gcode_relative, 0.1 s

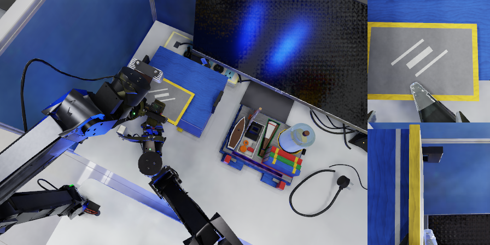R 355 196 134, 90 44 0, 0 0 100, 7. L 340 195 243, 53 -3 -85, -6 -100 0, 59. Camera 176 10 828, 25 12 -96, 42 -91 0

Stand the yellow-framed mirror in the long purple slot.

T1 G91 G1 X-8.8 Y-1.2 Z6.3 A0.0 B0.2 C-0.2 S0.0
T2 G91 G1 X0.0 Y0.0 Z0.0 A0.0 B0.0 C0.0 S60.3
